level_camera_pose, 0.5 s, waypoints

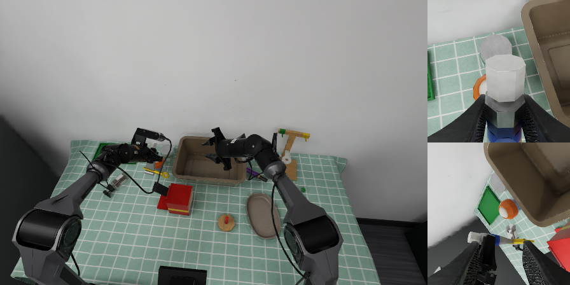R -12 627 500, -66 62 43, 30 74 -60, 39. L -228 696 536, 20 77 60, 95 0 -32, 28. Camera 872, 1 76 65, 100 -1 0
R497657375434562543530574440039 L443674384520577560595500468028

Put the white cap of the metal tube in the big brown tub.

R497657375434562543530574440040 L471667387532528591572555458000
